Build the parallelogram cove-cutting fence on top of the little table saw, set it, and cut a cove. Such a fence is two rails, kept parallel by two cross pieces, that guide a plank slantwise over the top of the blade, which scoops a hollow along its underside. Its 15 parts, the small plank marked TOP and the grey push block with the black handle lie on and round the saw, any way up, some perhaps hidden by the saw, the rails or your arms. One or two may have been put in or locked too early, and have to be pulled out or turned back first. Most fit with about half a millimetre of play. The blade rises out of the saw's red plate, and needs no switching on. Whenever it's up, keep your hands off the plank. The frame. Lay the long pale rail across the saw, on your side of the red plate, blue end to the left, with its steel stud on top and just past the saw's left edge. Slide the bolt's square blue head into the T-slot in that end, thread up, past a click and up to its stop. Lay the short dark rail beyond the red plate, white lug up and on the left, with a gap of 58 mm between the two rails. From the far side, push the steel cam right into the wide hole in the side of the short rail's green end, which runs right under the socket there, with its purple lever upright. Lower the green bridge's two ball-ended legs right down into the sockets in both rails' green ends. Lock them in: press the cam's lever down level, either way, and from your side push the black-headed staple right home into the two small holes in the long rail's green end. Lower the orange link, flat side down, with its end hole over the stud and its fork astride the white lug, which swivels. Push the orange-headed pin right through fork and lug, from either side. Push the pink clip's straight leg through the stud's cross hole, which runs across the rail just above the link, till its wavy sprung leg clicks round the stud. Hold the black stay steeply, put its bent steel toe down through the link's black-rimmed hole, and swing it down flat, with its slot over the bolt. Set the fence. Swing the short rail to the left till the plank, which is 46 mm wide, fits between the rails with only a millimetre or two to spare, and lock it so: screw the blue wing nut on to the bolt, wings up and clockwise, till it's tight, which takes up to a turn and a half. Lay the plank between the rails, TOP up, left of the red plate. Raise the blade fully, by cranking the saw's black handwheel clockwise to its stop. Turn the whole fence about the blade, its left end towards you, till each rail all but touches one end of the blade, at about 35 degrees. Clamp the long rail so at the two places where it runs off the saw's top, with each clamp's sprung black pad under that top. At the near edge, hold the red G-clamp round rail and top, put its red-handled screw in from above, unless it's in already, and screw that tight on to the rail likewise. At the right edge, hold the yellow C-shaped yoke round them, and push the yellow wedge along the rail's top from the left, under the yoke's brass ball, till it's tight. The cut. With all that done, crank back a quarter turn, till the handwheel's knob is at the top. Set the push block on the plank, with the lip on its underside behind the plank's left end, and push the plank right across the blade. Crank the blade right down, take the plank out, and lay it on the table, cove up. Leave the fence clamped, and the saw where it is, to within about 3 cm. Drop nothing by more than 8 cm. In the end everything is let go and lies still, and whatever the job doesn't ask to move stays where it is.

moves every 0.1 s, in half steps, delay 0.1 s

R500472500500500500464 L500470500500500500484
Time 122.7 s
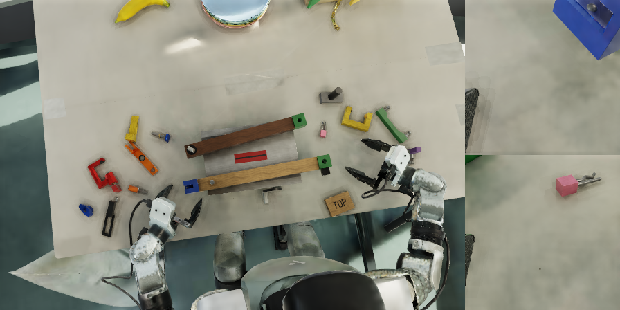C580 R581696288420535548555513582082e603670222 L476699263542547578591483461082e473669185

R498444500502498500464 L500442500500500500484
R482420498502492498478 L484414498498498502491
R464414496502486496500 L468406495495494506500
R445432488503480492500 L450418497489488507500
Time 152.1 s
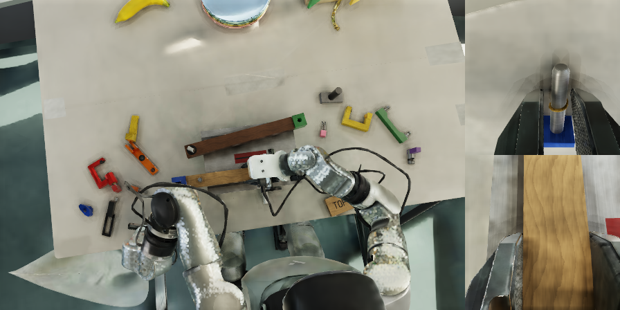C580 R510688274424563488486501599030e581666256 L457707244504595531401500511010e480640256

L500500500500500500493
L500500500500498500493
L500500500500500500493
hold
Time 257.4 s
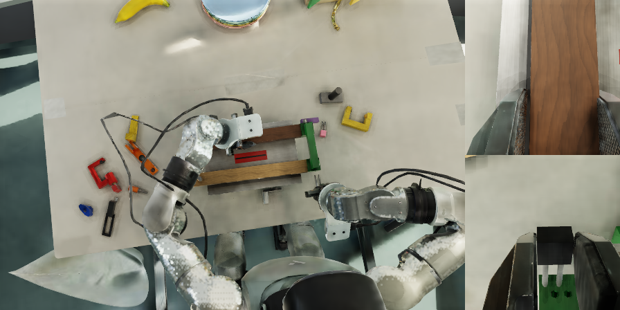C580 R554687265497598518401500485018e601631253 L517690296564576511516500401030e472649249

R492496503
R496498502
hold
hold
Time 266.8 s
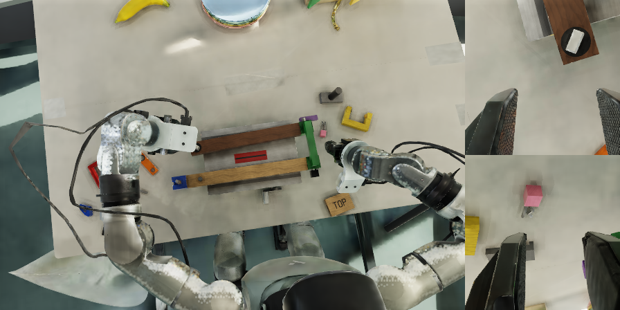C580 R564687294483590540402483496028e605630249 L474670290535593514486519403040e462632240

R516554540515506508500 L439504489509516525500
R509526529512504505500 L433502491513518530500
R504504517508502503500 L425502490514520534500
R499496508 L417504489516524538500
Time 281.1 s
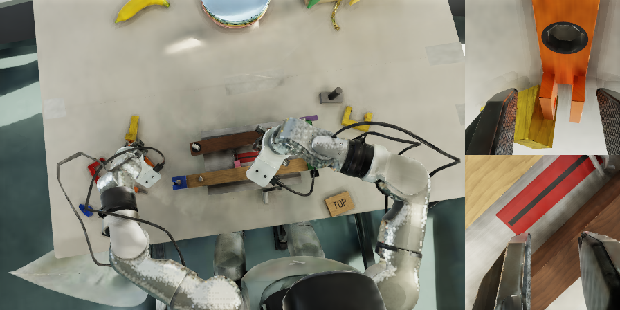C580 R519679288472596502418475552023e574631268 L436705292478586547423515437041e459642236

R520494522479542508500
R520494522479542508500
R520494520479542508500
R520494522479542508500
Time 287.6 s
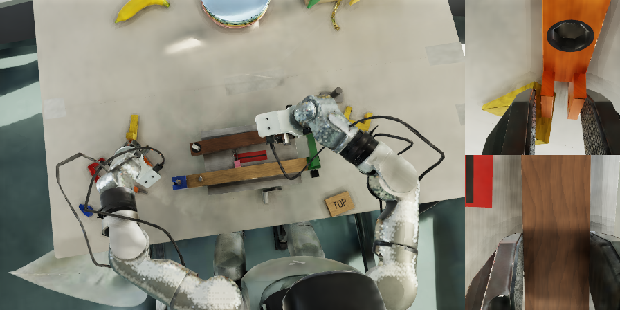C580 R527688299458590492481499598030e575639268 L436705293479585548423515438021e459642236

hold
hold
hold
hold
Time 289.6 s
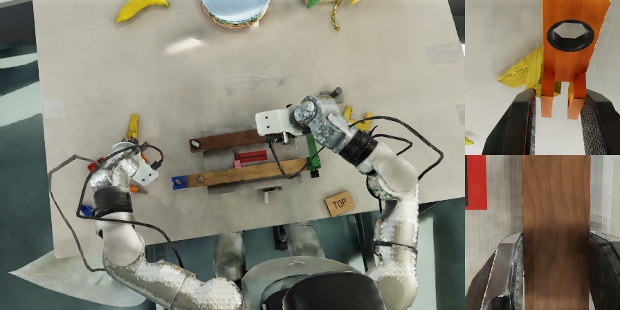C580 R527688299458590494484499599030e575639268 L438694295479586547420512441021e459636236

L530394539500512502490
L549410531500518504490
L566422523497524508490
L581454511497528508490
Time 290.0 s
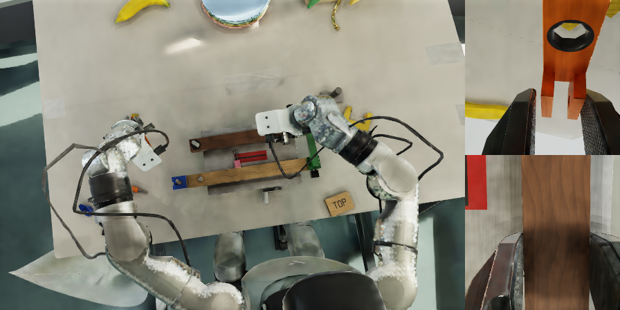C580 R527688299458590494484499599030e575639268 L446677302481586548414510450021e462629240

L592476504499530506490
L588488501502528504490
L584492489502526502490
L577496478502522500490
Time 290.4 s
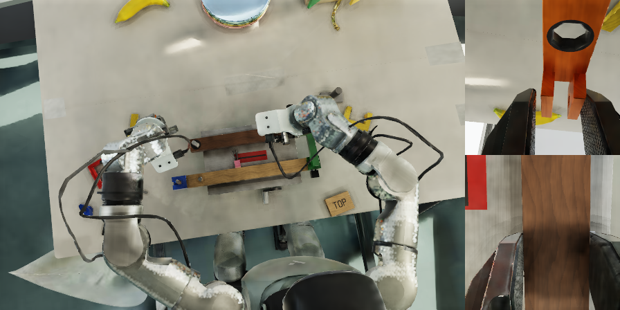C580 R527688299458590494484499599030e575639268 L459674301485587548406503466021e462627239

L573498474504520500490
L556494486504514498490
L544494487506510499490
L534494484504508498490
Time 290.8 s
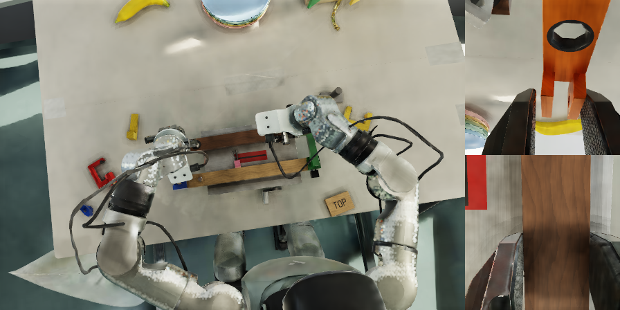C580 R527688299458590494484499599030e575639268 L469676296488587548403500476021e460627236

L534494482504508496490
L532494487504506496490
L525494491506504497490
L523492494506502497490
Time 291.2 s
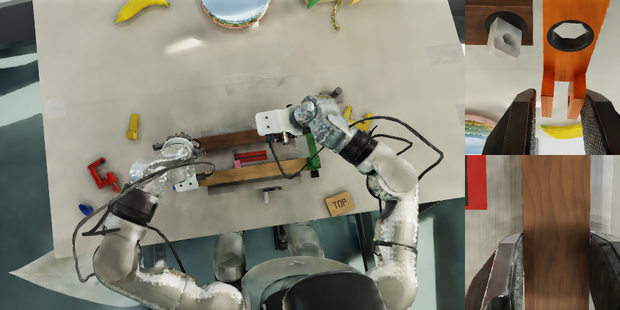C580 R527688299458590494484499599030e575639268 L474677292490587548402499481021e459627234

L519490496506502497490
L519492496504502496490
L517492496
L517492496504502496490
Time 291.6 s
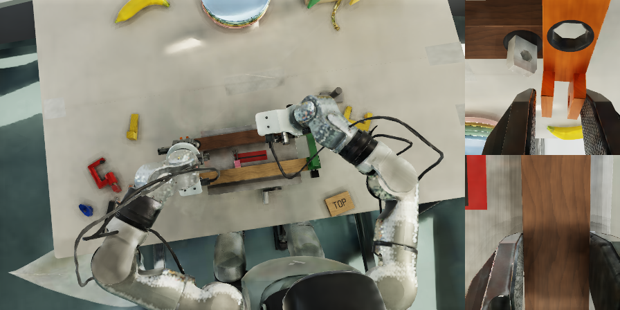C580 R527688299458590494484499599030e575639268 L476677290491587548401499483021e459627233

L512492501
L508490505
L505490507504498496490
L505490507504498496490
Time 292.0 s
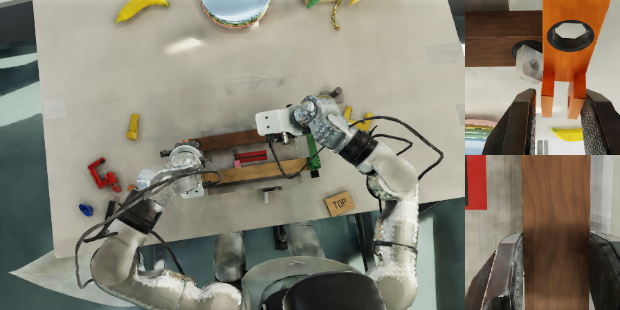C580 R527688299458590494484499599030e575639268 L477677289491587548401499484021e458627232

L505490507504498496490
L505488507504500496490
L506492505
L504494502
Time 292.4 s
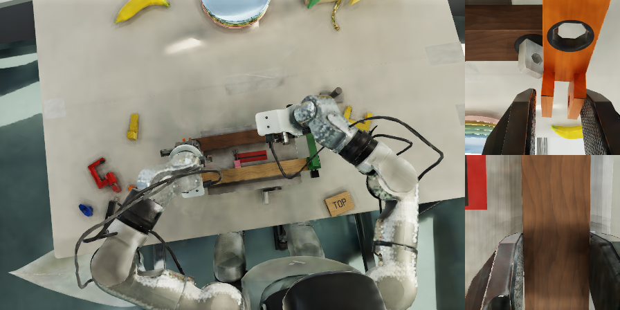C580 R527688299458590494484499599030e575639268 L477677290491587549401499484021e458627232

L502496502
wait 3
L506500503502500496490
L512500503505500492490
L516498504507500491490
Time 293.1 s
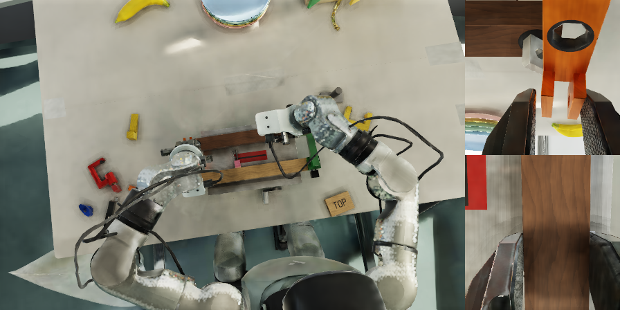C580 R527688299458590494484499599030e575639268 L478676290493586550401501484021e458627232

L516500502507500491490
L516500502505500492490
L510502501
L504502500
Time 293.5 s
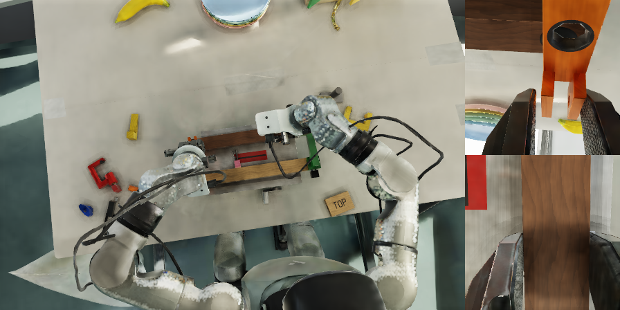C580 R527688299458590494484499599030e575639268 L481676291497585553402507483021e458627232

L502504498
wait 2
L500504498502500500490
L500506498506500503490
L500506498508500503490
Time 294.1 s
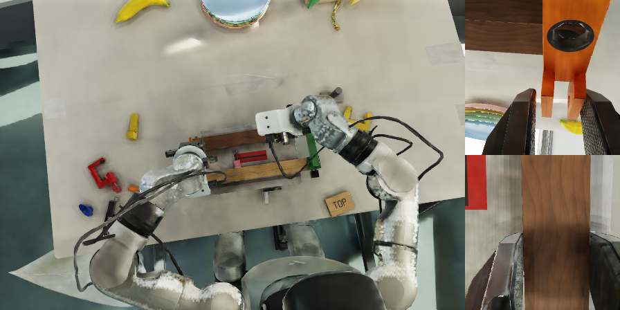C580 R527688299458590494484499599030e575639268 L481676290498585553402508483021e458628231

L500502500510500503490
L500502502510500503490
L500502502510500503490
L498502502506500501490
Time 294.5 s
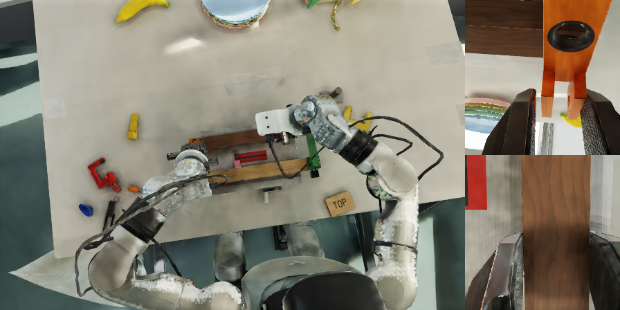C580 R527688299458590494484499599030e575639268 L482677290497582558402507484021e457628230

hold
hold
hold
hold
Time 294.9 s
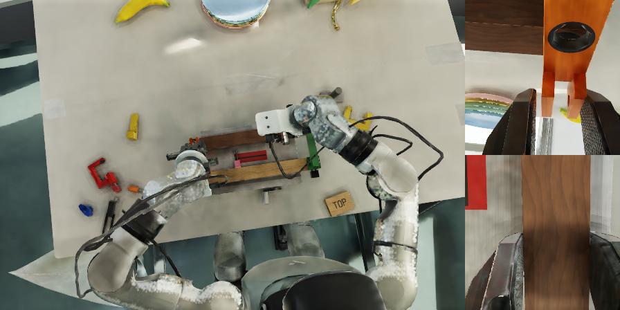C580 R527688299458590494484499599030e575639268 L481677290497581559402508483021e457628229

hold
L496500500
L498500498
L498500496
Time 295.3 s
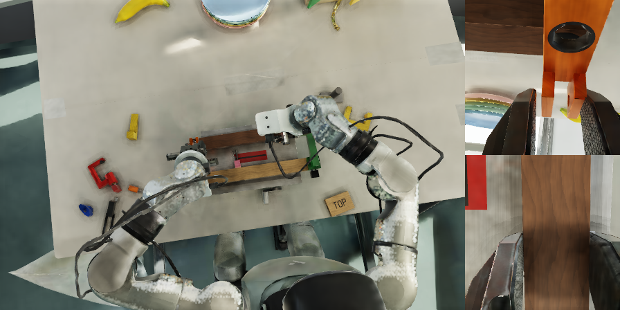C580 R527688299458590494484499599030e575639268 L481677290497581559402508484021e457628229

L502500496
L502500498
L502500502
L502500504
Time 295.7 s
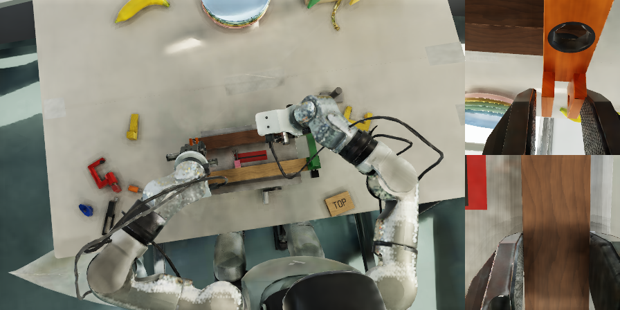C580 R527688299458590494484499599030e575639268 L481677290497580559402508484021e457628229

L502500502
L500500500
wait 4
L500502498502498502490
L500504496504498504490
L500506498502498504490
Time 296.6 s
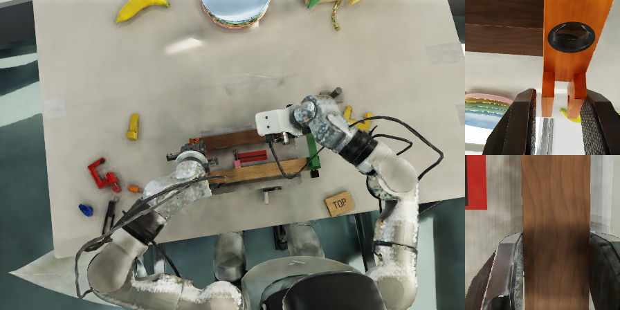C580 R527688299458590494484499599030e575639268 L481677290496580559402507483021e457628229

L500508498496498502490
L500512498492500499490
L500512498490500499490
L500510498490500497490
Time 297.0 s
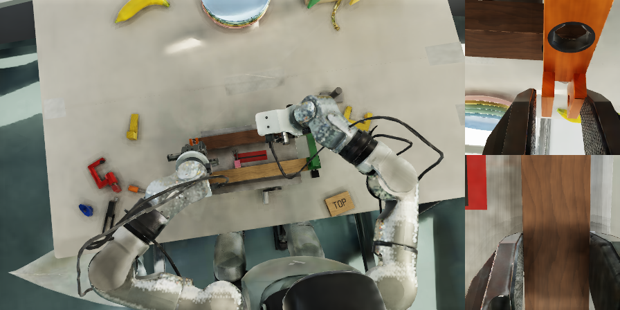C580 R527688299458590494484499599030e575639268 L481678290495581559402506483021e457629230

L500512498490500499490
L500510496492500499490
L501510494494500499490
L501510494
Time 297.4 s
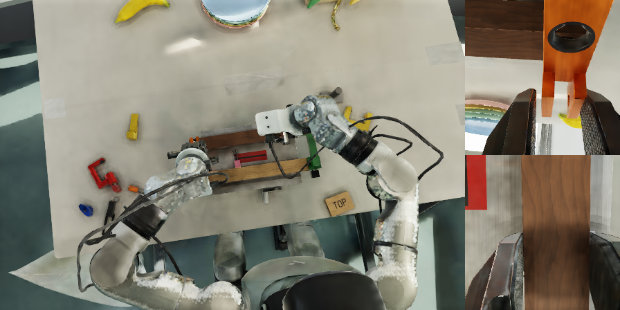C580 R527688299458590494484499599030e575639268 L481678291496582557402506483021e457629231

L501510494
L499510494
L501510494
L499510494
L499510494
L501510494
L501510494
L499510494
L501506494
L500504496498500500490
L500506496
L501508494
L501510492
L501512492496500502490
L499510492
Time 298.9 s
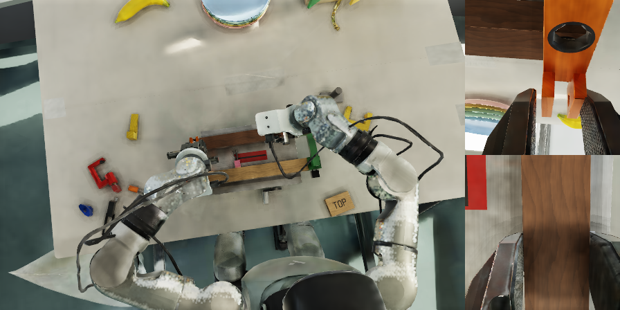C580 R527688299458590494484500599030e575639268 L481678291496582557402507482021e457629231

L499510492
L503512492
L501510492
L501510492
L501510492
L501510492
L501510492
L501508494
L498504496498500500490
L498506496496500500490
L499506494
L501506494
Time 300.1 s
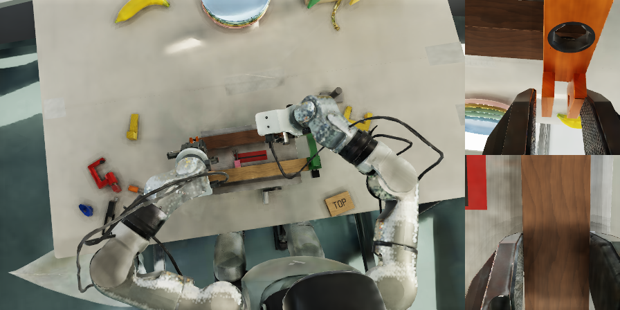C580 R527688299458590494484500599030e575639268 L481678291496582557402507482021e457629231

L505506494
L503506494
L501506494
L500506496
